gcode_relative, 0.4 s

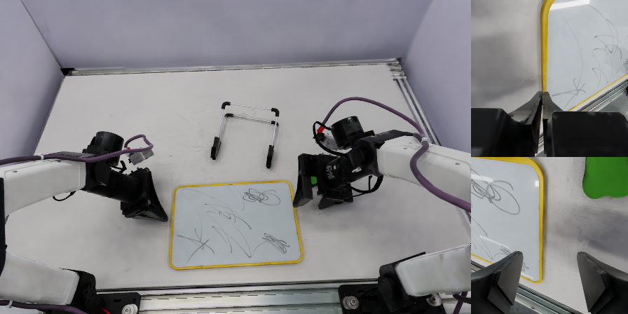R 215 -174 45, 20 41 -89, 8 -91 -40, 62. L 203 174 32, 13 -56 -82, 3 -82 57, 0. Camera -125 -4 719, 58 0 -82, -3 -100 -2

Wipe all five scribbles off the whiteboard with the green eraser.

T1 G91 G1 X67.3 Y-21.2 Z13.6 A-15.8 B-6.5 C5.5 S62.2
T2 G91 G1 X26.8 Y-14.8 Z-14.2 A-7.4 B3.2 C-3.4 S0.0
